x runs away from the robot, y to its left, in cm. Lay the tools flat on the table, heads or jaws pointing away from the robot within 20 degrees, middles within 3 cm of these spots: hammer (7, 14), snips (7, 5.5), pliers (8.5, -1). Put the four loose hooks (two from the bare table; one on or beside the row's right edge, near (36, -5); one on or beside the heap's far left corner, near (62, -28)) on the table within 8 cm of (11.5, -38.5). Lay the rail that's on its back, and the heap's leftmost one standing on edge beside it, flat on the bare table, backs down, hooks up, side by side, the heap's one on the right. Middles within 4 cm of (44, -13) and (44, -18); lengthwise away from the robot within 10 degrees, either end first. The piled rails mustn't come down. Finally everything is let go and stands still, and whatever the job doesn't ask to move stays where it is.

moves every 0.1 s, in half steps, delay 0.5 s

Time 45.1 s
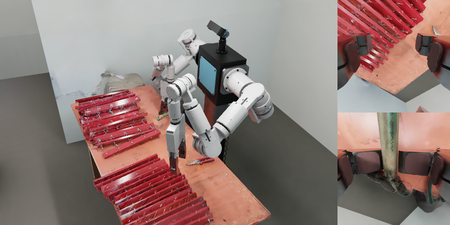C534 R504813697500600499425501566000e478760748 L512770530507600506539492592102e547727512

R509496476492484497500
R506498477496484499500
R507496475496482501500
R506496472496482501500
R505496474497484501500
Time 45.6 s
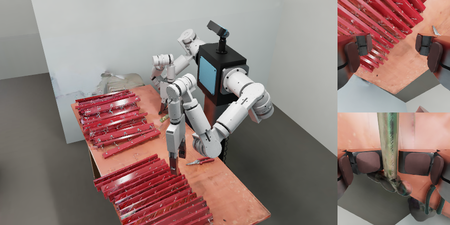C534 R505811690502600493415505552000e477759747 L512770530507600506539492592102e547727512

R504498476499484502500e506500477
R507498475499482502500e509500476
R508496471497482501500
R508498473499482502500
R508498473499482502500
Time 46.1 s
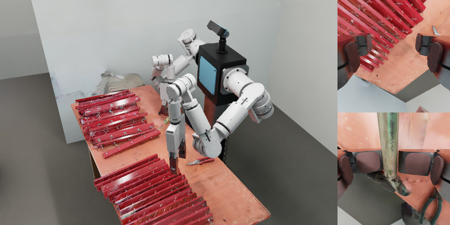C534 R507810683504599489408508538000e477759745 L512770530507600506539492592102e547727512

R508498473499480502500
R506498472499480502500
R505498474499482502500
R507498475499484504500e509496476
R508498473499482504500e509496474
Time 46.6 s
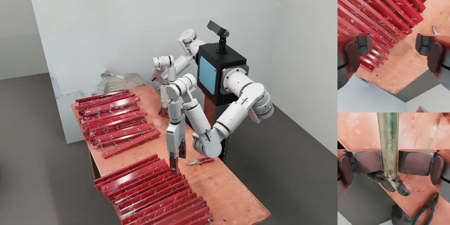C534 R509810676504599488403507522000e478757739 L512770530507600506539492592102e547727512

R508498471499480502500
R508500473499482502500
R508498473499482502500
R508498473499482502500
R506498472499482502500
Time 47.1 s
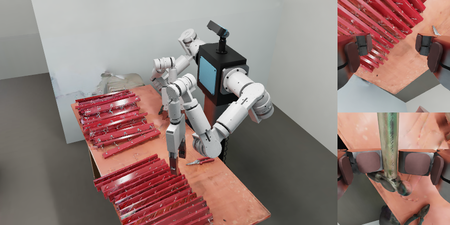C534 R510809669504599488400504504000e478754734 L512770530507600506539492592102e547727512

R505498474499482502500
R507498475497482503500
R508498473497482503500
R508498473497482501500e509498482
R505498474497482501500e511498483
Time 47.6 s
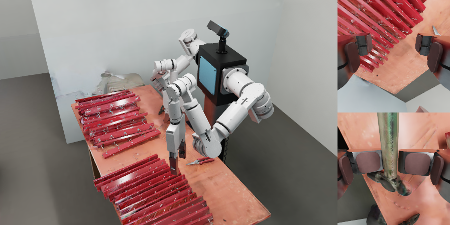C534 R512809662504599488401503487000e478751729 L512770530507600506539492592102e547727512

R508498473497482503500
R508498473497482503500
R508498473497482501500
R505498474497482501500
R506498472497482503500
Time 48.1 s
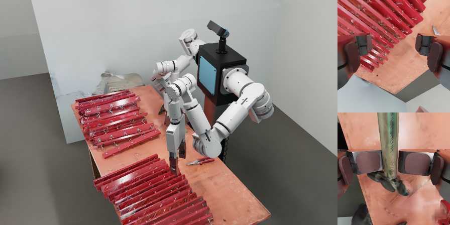C534 R514809655504599487405500470000e479749725 L512770530507600506539492592102e547727512

R508498473497482503500
R508498473497482503500
R505498474497484501500
R507498475497482501500
R508498473497482503500e513498481
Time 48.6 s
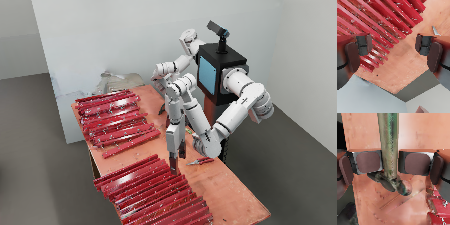C534 R516808648505599485411497455000e480747721 L512770530507600506539492592102e547727512

R506496472497482503500e513498481
R509498474497482501500
R509498476499482502500
R507498475499482504500
R508498473497482503500
